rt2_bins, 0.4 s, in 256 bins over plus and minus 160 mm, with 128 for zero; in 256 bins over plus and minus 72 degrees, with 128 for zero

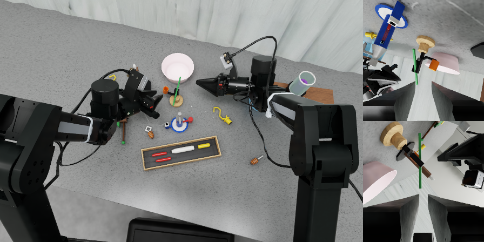R 506 -15 121, 11 97 -19, -67 22 71, 12. L 456 113 103, 65 -61 -46, 54 79 -30, 27. Camera 133 12 743, 36 2 -93, 11 -99 2

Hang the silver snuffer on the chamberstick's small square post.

0 129 108 152 128 128 125 217 116 111 142 121 185 156 176
